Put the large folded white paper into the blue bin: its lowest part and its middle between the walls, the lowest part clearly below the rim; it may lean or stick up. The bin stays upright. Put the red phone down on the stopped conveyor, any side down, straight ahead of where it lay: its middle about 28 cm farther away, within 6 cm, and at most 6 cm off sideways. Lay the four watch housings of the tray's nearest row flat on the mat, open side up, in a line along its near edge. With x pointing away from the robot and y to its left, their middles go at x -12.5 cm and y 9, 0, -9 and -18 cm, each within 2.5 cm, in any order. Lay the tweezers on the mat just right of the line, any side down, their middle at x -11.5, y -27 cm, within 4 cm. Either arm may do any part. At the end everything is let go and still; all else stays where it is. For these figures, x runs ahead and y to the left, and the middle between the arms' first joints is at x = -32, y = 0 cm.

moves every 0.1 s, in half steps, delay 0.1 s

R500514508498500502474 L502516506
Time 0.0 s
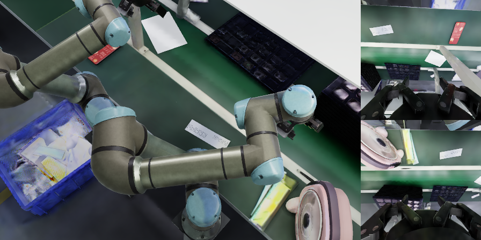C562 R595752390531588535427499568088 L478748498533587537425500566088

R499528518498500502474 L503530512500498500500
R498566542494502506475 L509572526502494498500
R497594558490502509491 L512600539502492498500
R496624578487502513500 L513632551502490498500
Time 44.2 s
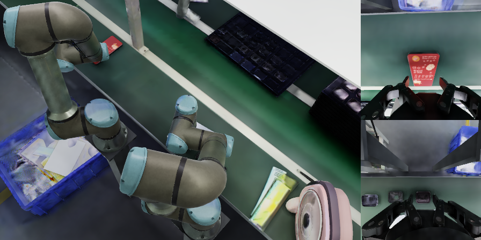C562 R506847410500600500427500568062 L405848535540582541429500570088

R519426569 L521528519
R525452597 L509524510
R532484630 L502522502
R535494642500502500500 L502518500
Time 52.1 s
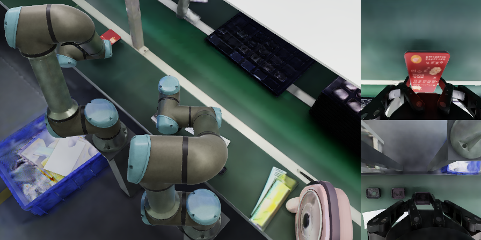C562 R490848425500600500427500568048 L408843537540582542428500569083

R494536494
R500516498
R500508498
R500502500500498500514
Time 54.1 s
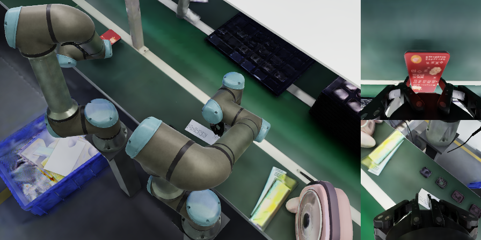C562 R554837405502596471400499491028 L408843537540582542428500569083

R687500445476430493500
R687500445476430491500
R687498445479432489500
R673500447481438489500
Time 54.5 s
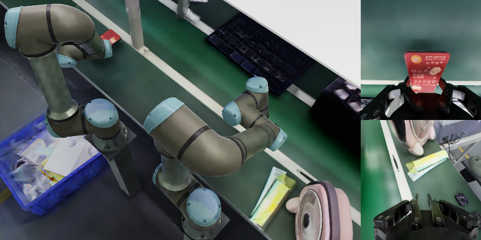C562 R589837395522590463414500449028 L408843537540582542428500569083

R661500450483442487500
R614502464488458491500
R577500474492470494500
R533500490496488498500
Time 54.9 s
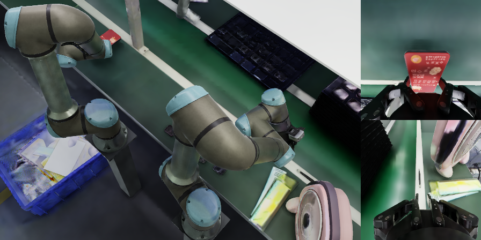C562 R612837388539585465433500426028 L408843537540582542428500569083

R514500497498494498500
hold
hold
hold
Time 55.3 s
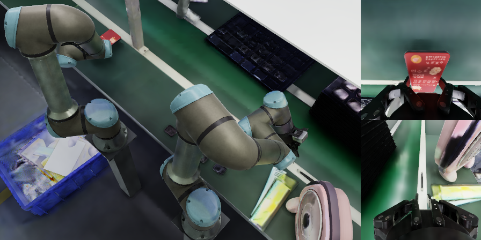C562 R614837388540585465435500424028 L408843537540582542428500569083

hold
R510506491 L504498490498490502490
R523512479 L511496481498480502490
R544524460498502498500 L524490453496458504490
R559530449 L533488436494442504490
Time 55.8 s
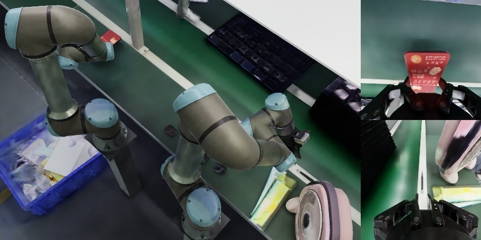C562 R617839385541584465435500424028 L410842533533583545420500560083

R567536439496502498500 L544482418490426505490
R567536439496502498500 L548482414490422503490
R550540452 L561484411490422503490
R538540464 L566488417490428501490
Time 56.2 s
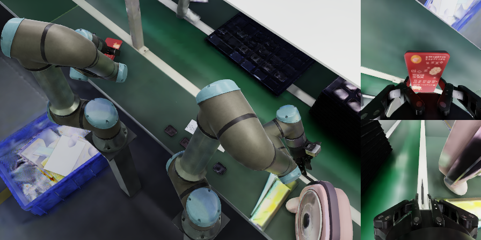C562 R629846374541583463434499425028 L418839517508587549401500515083

R519526483 L549490444494450500490
R510522491 L555494451494454498490
R504510498 L540500468496470500490
R506518494 L564496455496460500490
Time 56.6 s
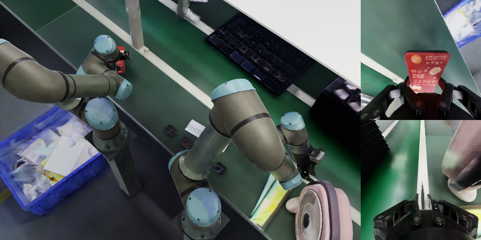C562 R632850372541583462434499425028 L429838507493589545401500483083

R504510496 L540496470498474500490
R502514496 L572494456498460498490
R500512500 L585500452496454498490
R500510498 L620498456498444498490
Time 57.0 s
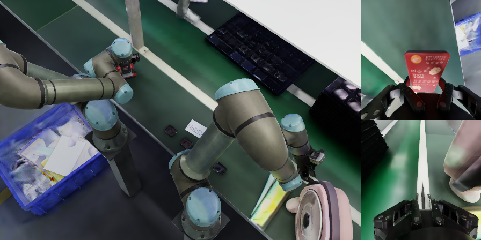C562 R632852372541583462434499425028 L440838500483590540408500461083

R500506500 L621500474498446500490
R500502500500500500472 L627502520502456502490
R500502500500500500472 L629502555504462504490
R498502500500500500474 L623504594508472506490
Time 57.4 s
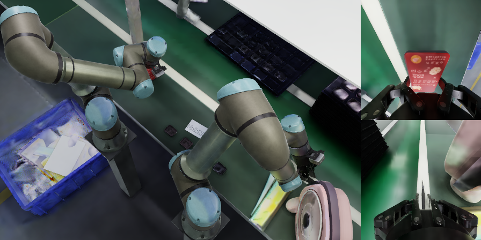C562 R632853372542583463434500425011 L463838501471590534424500435083

R498502498500500500489 L615504608508478508490
R498502498500500500492 L608504620510482508490
R498500498500500500492 L606504619508484508490
R496484502500500500492 L596506625508484508490
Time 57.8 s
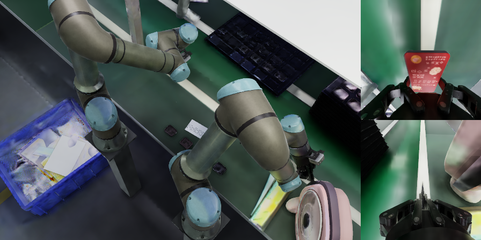C562 R632853372542583463434500425009 L484838522463586534433500426083

R494468504 L584508630507484510490
R485440515 L544512630508484508490
R477424523 L512514627506486508490
R475430527 L466516612502490504490
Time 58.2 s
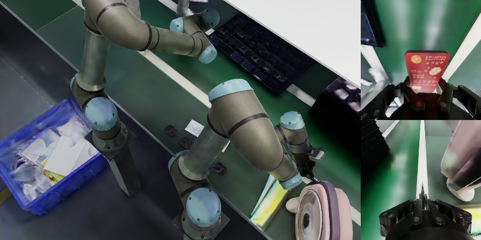C562 R629844374542583463434499425009 L494840545455583534441500419083

R479448523 L449516604500492504490
R489476513 L425516590
R498488506 L422516584500496500490
L414516580500496500490
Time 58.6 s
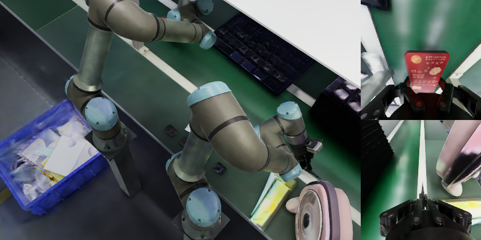C562 R626838377542583463434499425009 L482842563452582532444500417083

L414518580
R502496500 L414518580500496500490
L414518580
L431524565500496500490
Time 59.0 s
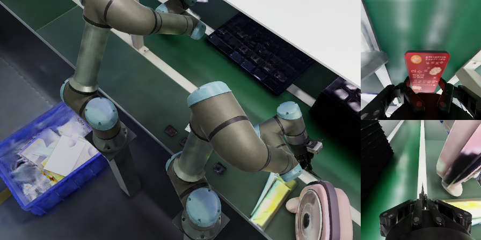C562 R626838377542583463434500425009 L467845577452582531446500416083

L445534551
L475544525
L489550511
L502540500
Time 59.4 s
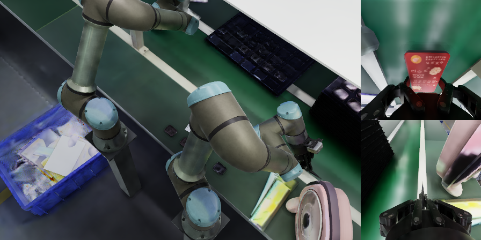C562 R626838377542583463434500425009 L460852584452582530447500415083

L500532500
L500516500
L500510498
L500502498500500500514
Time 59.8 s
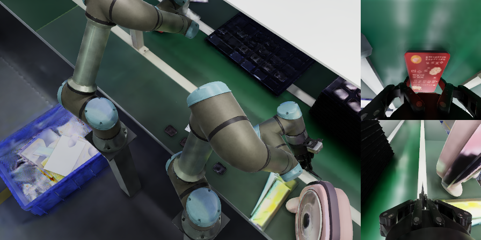C562 R626838377542583463434500425009 L460856584452582530447500415083

L500502498500500500505
L500500500500500500505
hold
hold
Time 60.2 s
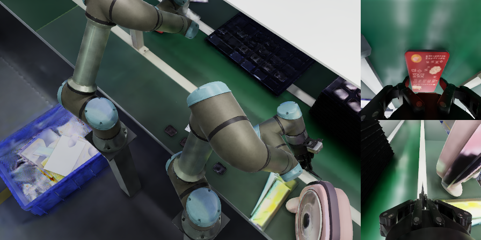C562 R626838377542583463434500425009 L460856584452582530447500415088

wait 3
R486500503500508500492 L502484498
R472498509500516500492 L502468498
R433492523500536500492 L508442494
R406488531500550500492 L514430491
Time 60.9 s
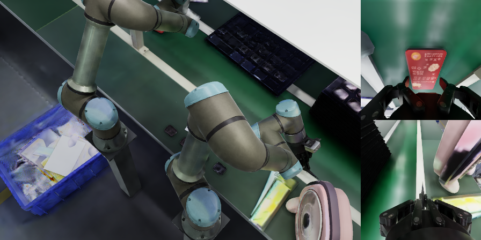C562 R621838378538583459427499432009 L460851583451582530447499415088

R374486536500570500492 L537416472
R364488533500578500492 L556412455
R365492517500582500492 L573410442
R374498504500582500492 L575412440
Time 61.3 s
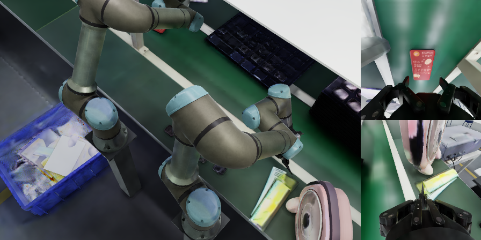C562 R597835384514583446404499473009 L469836576451582530447499415088

R385504480500582500492 L558434455
R391506469500582498492 L540454470
R398510455500582500492 L517480489
R400514449500582500492 L508490494
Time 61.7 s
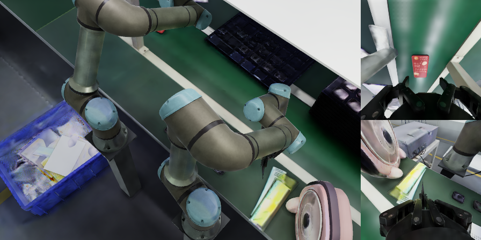C562 R577836378486583446403500525009 L477826569451582530447500415088

R407518447500578500492
R410522449500572500492
R432542459500548500492
R452562466500526500492
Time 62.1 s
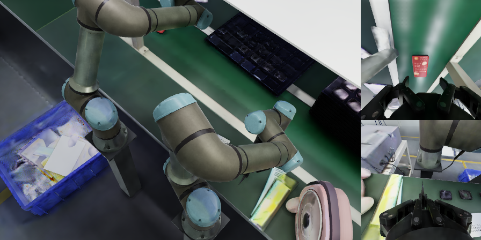C562 R561840369463583458424500565009 L477826569451582530447500415088

R473566477500508500492
R481556483
R490538492
R494528496
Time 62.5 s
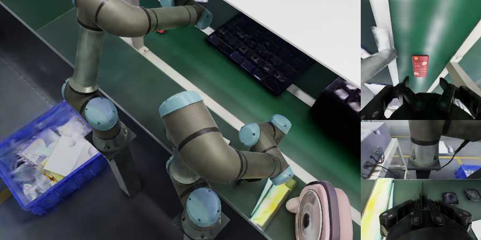C562 R558851366462583459427500568009 L477826569451582530447500415088

R498514498
R498506500
R498502500500500500523
R498500500500500500523
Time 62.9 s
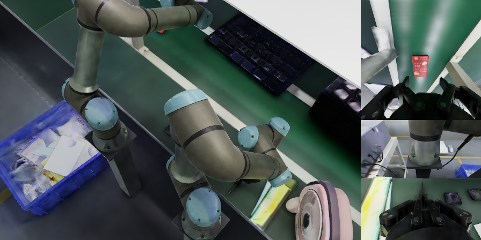C562 R558852366462583459427500568009 L477826569451582530447500415088

R498500500500500500523
R498500500500498502511
R500488502
R502474504
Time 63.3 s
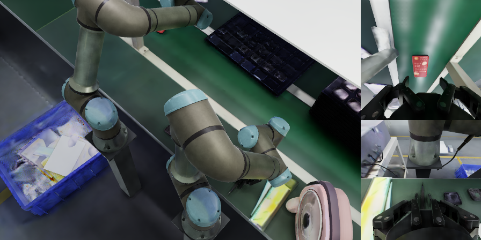C562 R557852366461582459426499568031 L477826569451582530447500415088

R509448514
R513432521
R524416547
R527412565
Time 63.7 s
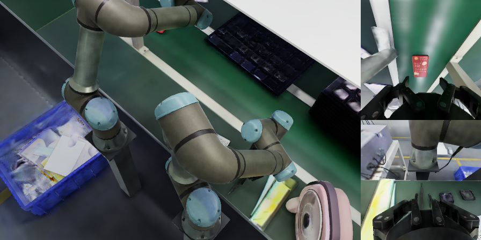C562 R559841369461582459426499568031 L477826569451582530447500415088

R530418582
R528426580
R521448559
R514464539
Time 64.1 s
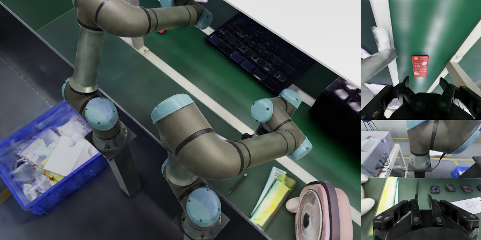C562 R565827383462583459426499568031 L477826569451582530447500415088

R505486516
R504494508
hold
hold
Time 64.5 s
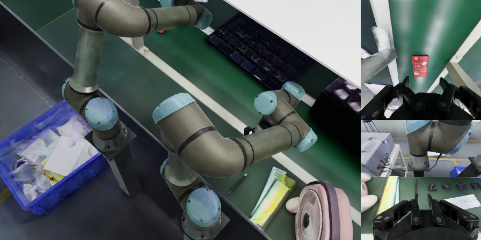C562 R565825385462583459426499568031 L477826569451582530447500415088

hold
hold
hold
hold
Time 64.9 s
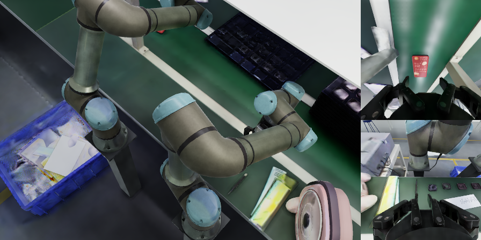C562 R565825385462583459426499568031 L477826569451582530447500415088

hold
hold
hold
hold
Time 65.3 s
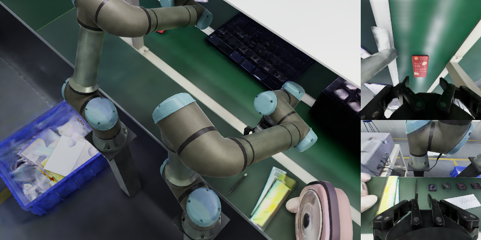C562 R565825385462583459426499568031 L477826569451582530447500415088

hold
hold
hold
hold
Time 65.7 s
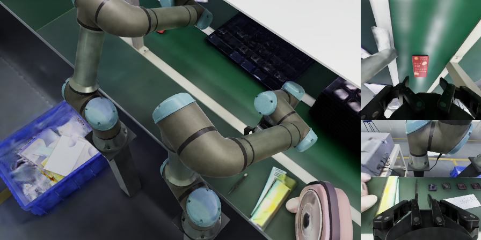C562 R565825385462583459426499568031 L477826569451582530447500415088

done
